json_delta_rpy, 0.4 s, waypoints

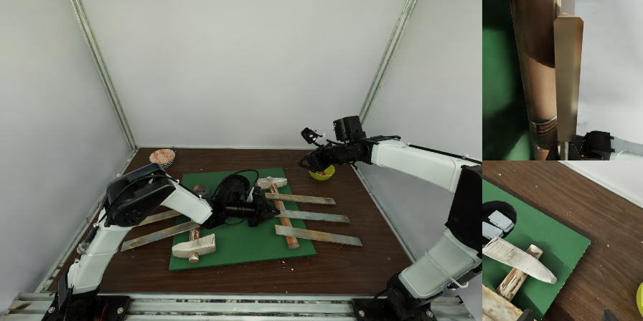R 413 -229 194, 56 49 -67, 66 -75 0, 46. L 272 -118 76, 9 -96 -25, 3 -25 97, 5. Camera -167 7 665, 77 0 -63, 1 -100 1

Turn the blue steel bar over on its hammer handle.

{"right": {"position": {"x": -0.1, "y": -0.1, "z": -0.2}, "rotation": {"roll": 0.0, "pitch": 0.1, "yaw": 0.0}}, "left": {"position": {"x": 1.1, "y": 0.1, "z": 40.0}, "rotation": {"roll": -0.4, "pitch": 0.2, "yaw": 0.0}, "grip": 0.00}}
